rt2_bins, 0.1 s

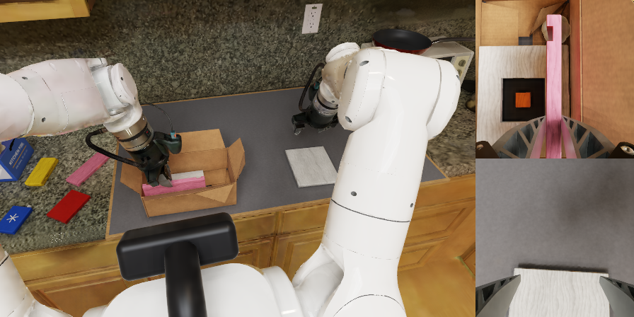R 550 -384 147, 43 0 -90, 1 -100 0, 72. L 417 41 157, 0 -26 -97, -100 1 0, 12. Camera -118 -31 735, 71 -14 -69, -19 -98 0

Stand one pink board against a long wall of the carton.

0 128 128 128 128 128 128 40 128 128 126 128 128 128 255
